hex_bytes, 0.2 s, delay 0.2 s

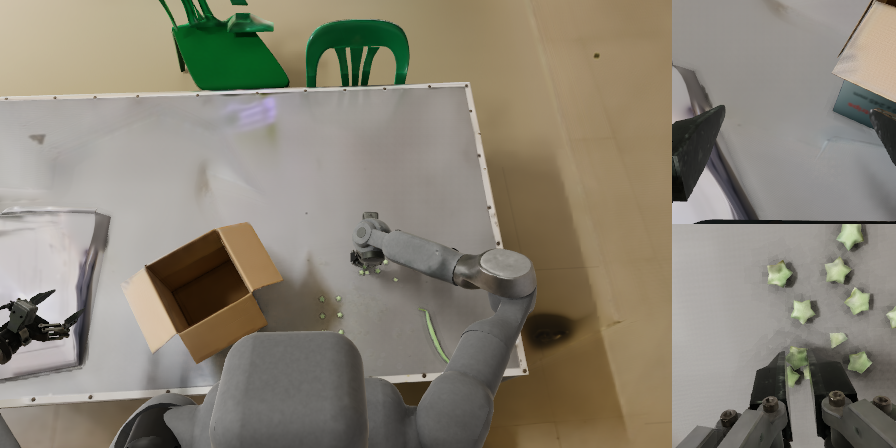R 106 1434 479, 0 100 8, 100 0 0, 15. L -617 1179 305, 38 59 71, 87 3 -49, 88. Camera 1453, 1 92 39, 100 -1 0

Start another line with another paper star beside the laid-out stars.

6C37AF7C07C3808A34D8B800800800800800800000
